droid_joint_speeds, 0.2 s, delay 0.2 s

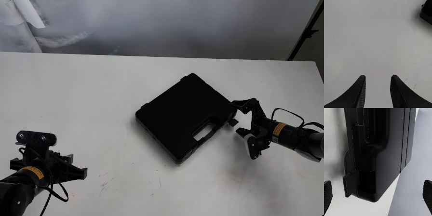R joints -5 114 -45 -63 -44 -65, 422 -196 77, 65 58 -49, 37 32 87, 99. L joints -6 57 -25 -3 26 3, 249 271 162, 65 -8 -76, -13 -99 0, 24. Camera 7 30 747, 56 1 -83, 1 -100 0

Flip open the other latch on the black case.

[0.38, -0.34, 0.25, 0.29, 0.19, 0.03, 0.00, 0.00, 0.00, 0.00, 0.00, 0.00, 0.00, 0.76]
